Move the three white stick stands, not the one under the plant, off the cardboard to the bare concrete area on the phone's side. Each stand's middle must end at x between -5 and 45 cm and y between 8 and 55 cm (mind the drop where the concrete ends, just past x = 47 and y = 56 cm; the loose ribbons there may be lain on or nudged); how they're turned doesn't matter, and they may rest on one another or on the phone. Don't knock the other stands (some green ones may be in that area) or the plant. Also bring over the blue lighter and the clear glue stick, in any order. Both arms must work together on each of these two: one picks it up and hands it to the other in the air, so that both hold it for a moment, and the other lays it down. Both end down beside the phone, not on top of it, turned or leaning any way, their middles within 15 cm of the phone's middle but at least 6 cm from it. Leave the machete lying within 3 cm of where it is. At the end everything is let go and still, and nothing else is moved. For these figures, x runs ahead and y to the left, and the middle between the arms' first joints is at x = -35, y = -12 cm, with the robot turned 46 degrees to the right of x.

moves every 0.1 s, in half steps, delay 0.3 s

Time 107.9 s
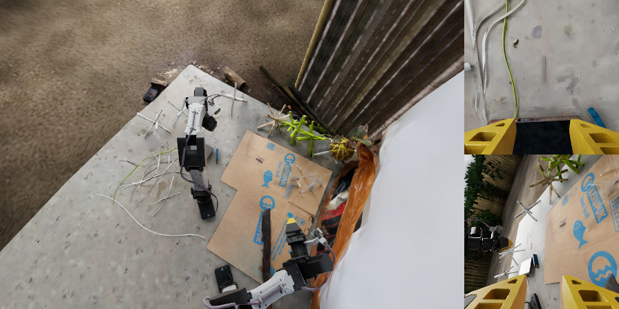C566 R567737283494524597544588481025 L476759404511598515583499445040

hold
hold
hold
hold
hold
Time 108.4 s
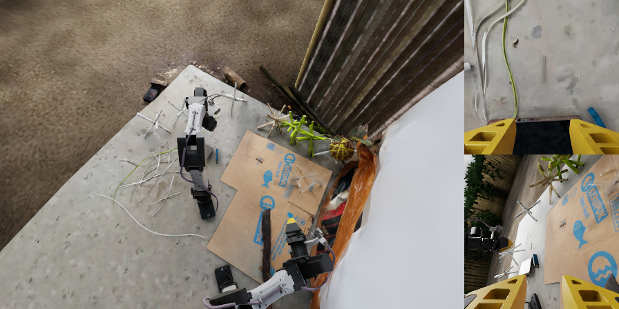C566 R567737283494524597544588481025 L476759404511598515583499445040

hold
hold
hold
hold
hold
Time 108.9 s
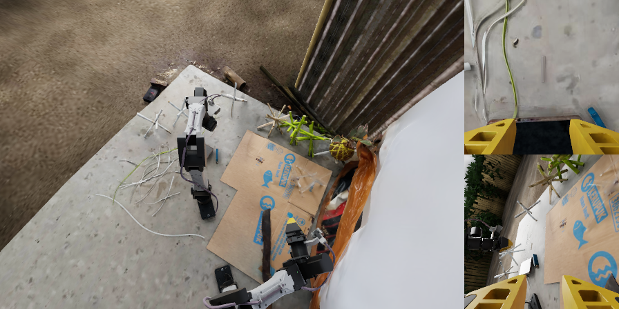C566 R567737283494524597544588481025 L476759404511598515583499445040

done
